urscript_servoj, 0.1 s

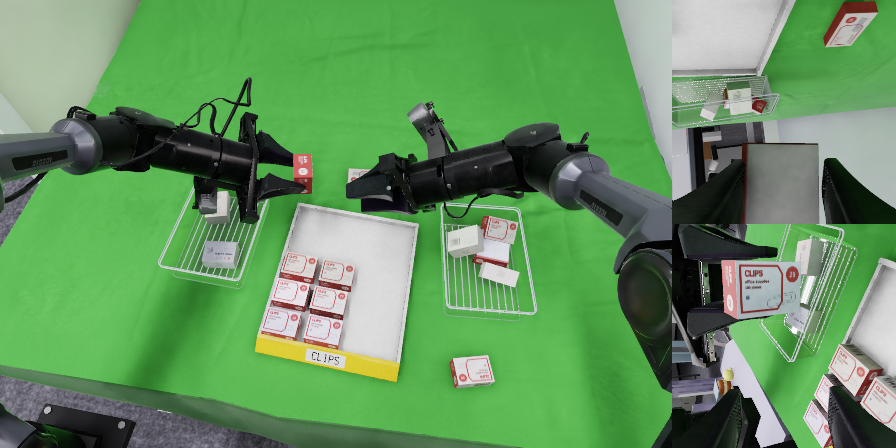R joints 15 118 -79 70 65 -42, 367 -19 181, -5 89 -46, 27 -44 -86, 44. L joints -6 111 -65 -79 49 -51, 401 83 158, 27 -79 -55, 96 22 15, 38. Camera 12 -38 689, 51 8 -85, 15 -99 0
servoj([0.2600, 2.0561, -1.3754, 1.2216, 1.1322, -0.7358]) # right
rq_move(142) # right
servoj([-0.1106, 1.9357, -1.1359, -1.3827, 0.8637, -0.8898]) # left
rq_move(159) # left

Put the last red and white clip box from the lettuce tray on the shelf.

servoj([0.1880, 2.0198, -1.3227, 1.3891, 1.1384, -0.7473]) # right
rq_move(144) # right
servoj([-0.1556, 1.9976, -1.2319, -1.5222, 0.9413, -0.9167]) # left
rq_move(185) # left
